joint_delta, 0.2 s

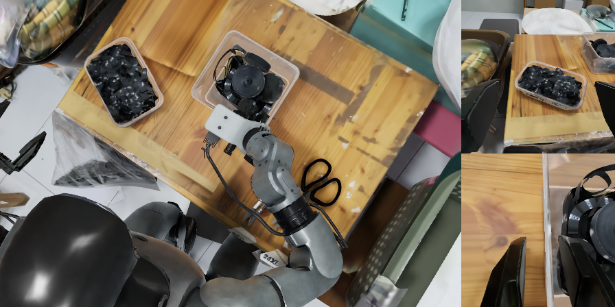R joints -43 -40 38 -16 11 46 41, 278 -36 56, 27 59 -76, 95 -27 14, 25. L joints 11 18 79 -40 -24 49 -83, 154 284 196, 90 -35 -25, -36 -93 4, 82. Camera 186 -147 905, 4 11 -99, 31 -95 -9

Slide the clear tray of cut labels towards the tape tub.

R495495491476507526504501
